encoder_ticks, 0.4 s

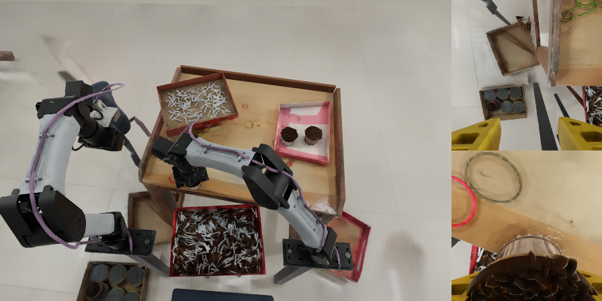R joints 65 133 112 -66 6 45, 206 103 43, 11 0 -99, 34 -94 3, 51. L joints 11 72 71 -75 4 15, 241 346 191, 25 -2 -97, -8 -100 0, 40. Camera -177 -38 881, 52 4 -85, 7 -100 0
2792,3556,3320,1295,2112,2564,51,2175,2873,2853,1200,2093,2222,40

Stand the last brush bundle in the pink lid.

2598,3394,3186,1301,2098,2425,32,2175,2873,2853,1200,2093,2222,40
